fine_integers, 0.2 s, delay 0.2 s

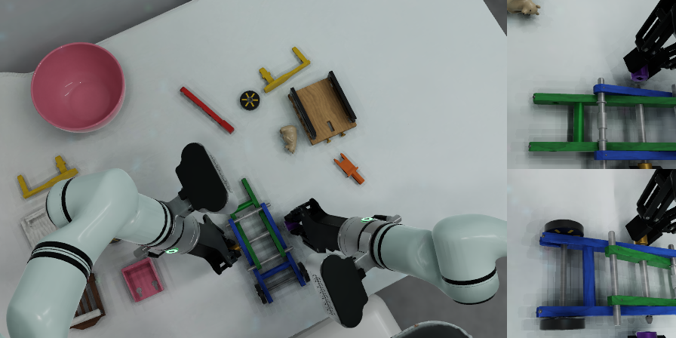R 262 -87 25, 46 33 -82, 88 -3 48, 16. L 272 21 27, -26 -35 -90, -96 1 27, 12. Camera 171 35 949, 21 -11 -97, -47 -88 0
26163,-8664,2524,19888,21024,8820,1597,27188,2097,2743,19373,-18705,850,1162

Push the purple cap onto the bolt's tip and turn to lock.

26684,-8351,2676,19590,21132,9032,0,27193,2106,2737,19356,-18717,848,0
